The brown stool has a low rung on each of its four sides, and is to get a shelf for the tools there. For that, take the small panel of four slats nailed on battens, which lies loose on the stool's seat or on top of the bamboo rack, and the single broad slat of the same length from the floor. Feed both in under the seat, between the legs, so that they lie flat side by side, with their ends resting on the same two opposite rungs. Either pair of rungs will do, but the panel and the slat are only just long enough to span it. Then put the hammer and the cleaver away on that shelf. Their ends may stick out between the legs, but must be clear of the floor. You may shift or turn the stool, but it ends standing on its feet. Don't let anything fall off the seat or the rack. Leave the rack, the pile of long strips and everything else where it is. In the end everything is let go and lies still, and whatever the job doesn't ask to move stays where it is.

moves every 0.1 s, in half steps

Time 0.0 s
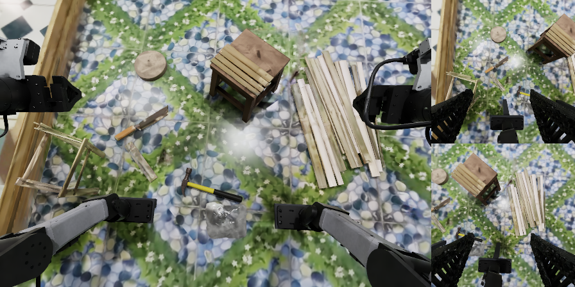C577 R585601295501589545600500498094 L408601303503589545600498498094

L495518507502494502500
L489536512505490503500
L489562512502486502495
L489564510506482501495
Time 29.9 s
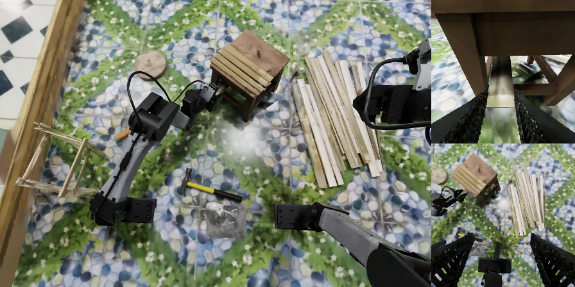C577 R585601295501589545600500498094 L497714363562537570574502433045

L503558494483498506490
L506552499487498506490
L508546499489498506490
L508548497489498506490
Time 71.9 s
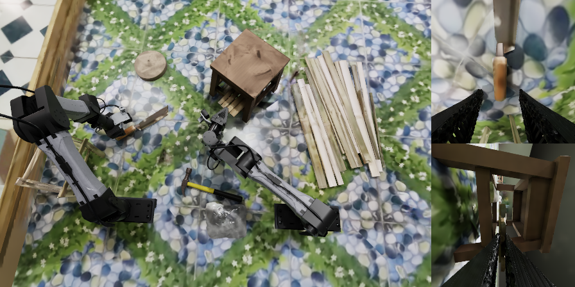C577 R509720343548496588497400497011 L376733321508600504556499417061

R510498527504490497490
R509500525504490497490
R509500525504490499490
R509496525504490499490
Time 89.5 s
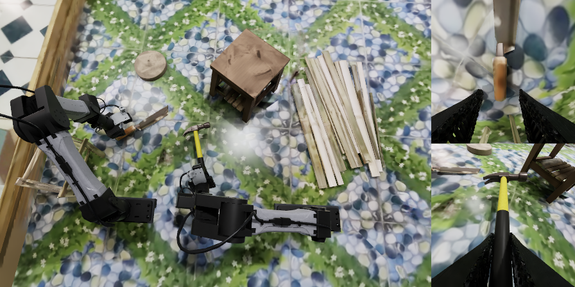C577 R480724273495559581597484518029 L376733321508600504556499417061

R555456606551572521490
R556448603549568518490
R553446594544562514490
R551444578542552508490
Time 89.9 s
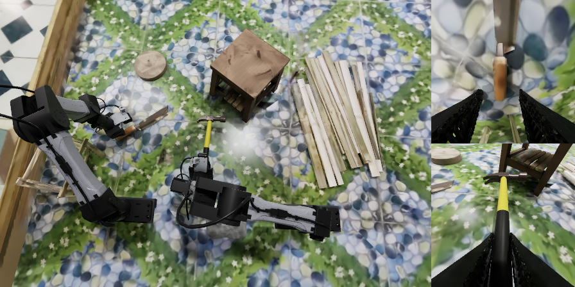C577 R483724285516558580599492487029 L376733321508600504556499417061

R545444566543542502490
R540446557542532498490
R537448551542526496490
R535448548542522494490
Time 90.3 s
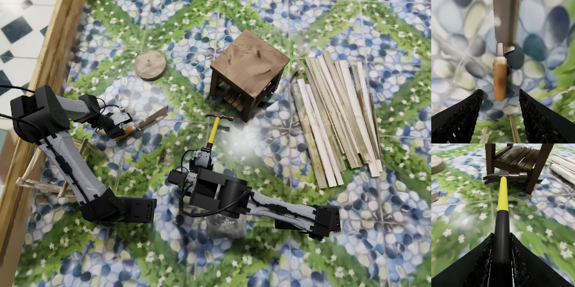C577 R485723290525558577596495472029 L376733321508600504556499417061

R533448548539520493490
R529448549539518493490
R529448549539516491490
R531450546539516491490
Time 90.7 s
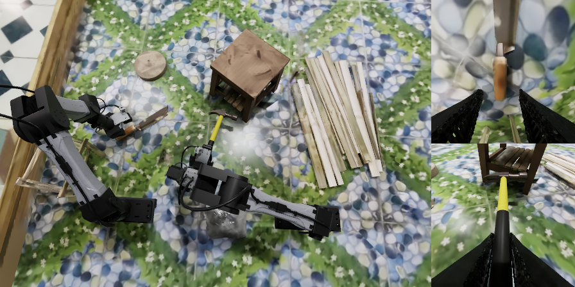C577 R486722292529558576594497466029 L376733321508600504556499417061

R528452541539512489490
R527454535537508489490
R524454531537506487490
R524454529537504487490
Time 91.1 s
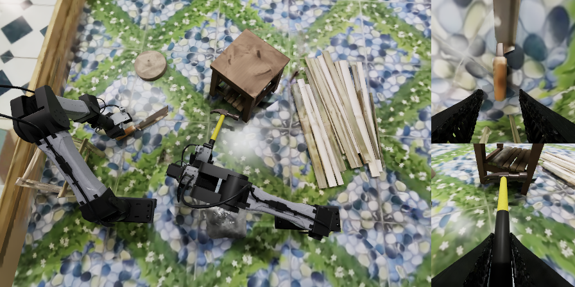C577 R487722294532558575593497463029 L376733321508600504556499417061

R522454529537504487490
R522454529537504487490
R520454530537502487490
R516454530537502487490
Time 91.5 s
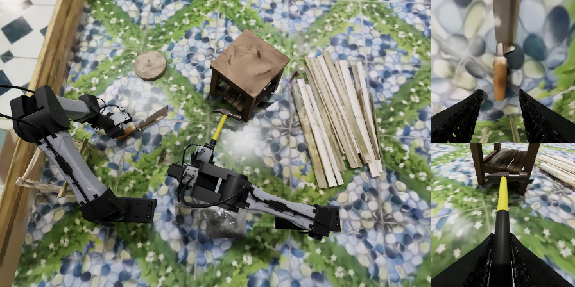C577 R488722294534557575592497461029 L376733321508600504556499417061

R512454529535500487490
R505456525531498490490
R503460522525496491490
R502466518521496491490
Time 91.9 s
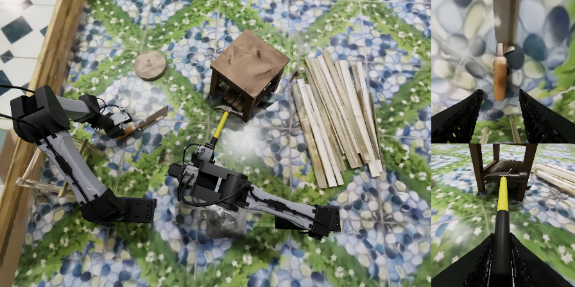C577 R490720296536550579592498460029 L376733321508600504556499417061

R500470514517496494490
R499476510513496494490
R501482508510498497490
R501488504506498497490
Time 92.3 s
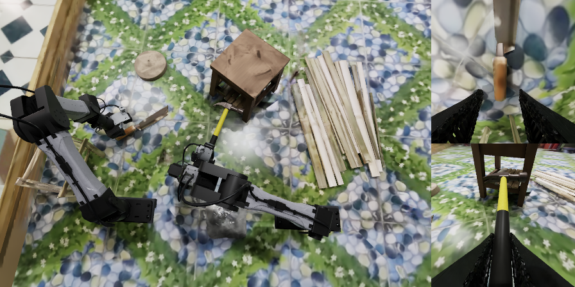C577 R490718297536544582592498460029 L376733321508600504556499417061

R500494502
R498496502
R496496501
R494496501
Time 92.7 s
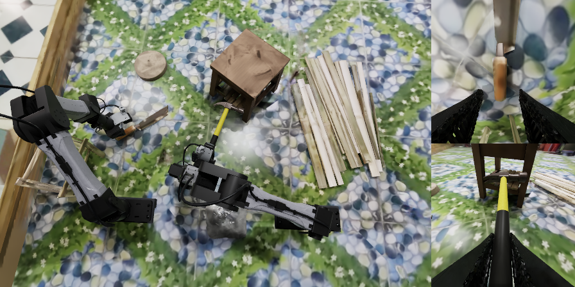C577 R490717297536543582592497461029 L376733321508600504556499417061

R494496501
R489504510498500502490
R484514518494502503490
R479514539493504505490
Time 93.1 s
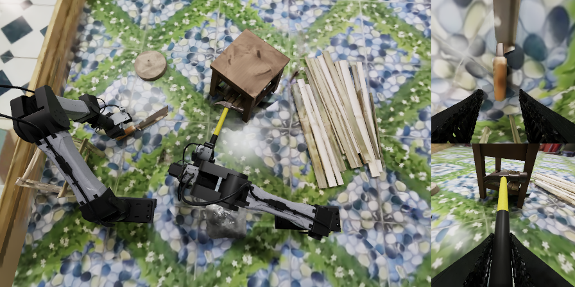C577 R489717299537543582592497461029 L376733321508600504556499417061

R473514554491506505490
R488520562488508502490
R498528563486510498490
R512532561483514496490
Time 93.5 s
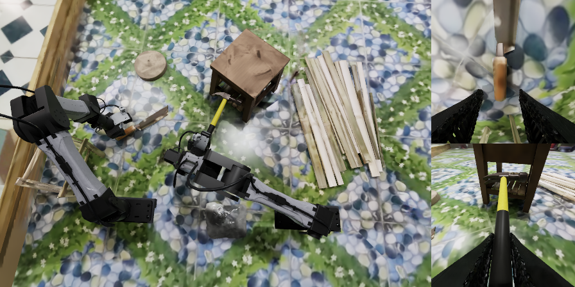C577 R487715310540544581590500456029 L376733321508600504556499417061

R520532558483516496490
R526526557482516498490
R528520557482514500490
R526514561484514504490
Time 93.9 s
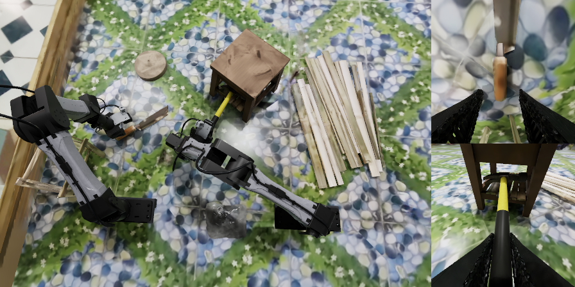C577 R491716322547546575585499447029 L376733321508600504556499417061

R523508564487512508490
R521498564489512512490
R521490562492510513490
R525490553494510513490
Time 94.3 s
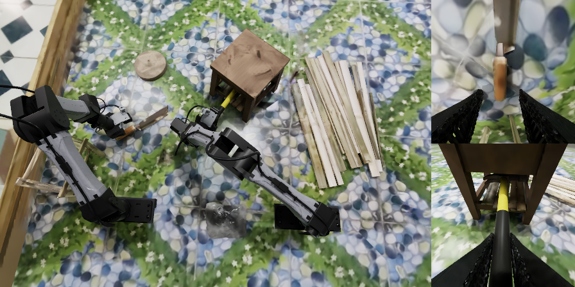C577 R497714332552548571581499441029 L376733321508600504556499417061

R529490547496512515490
R528488543498510514490
R528486541500510516490
R530484540500510516490
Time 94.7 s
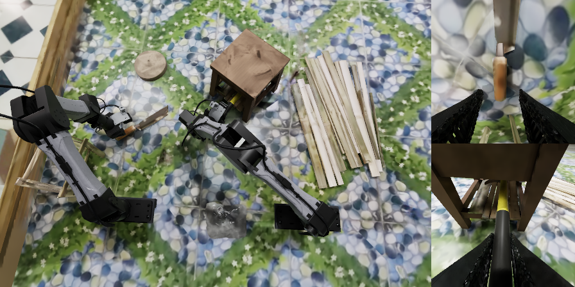C577 R507715337558548565576496435029 L376733321508600504556499417061

R528476545503510520490
R525468553507508521490
R524460557509506521490
R512470557509504521490
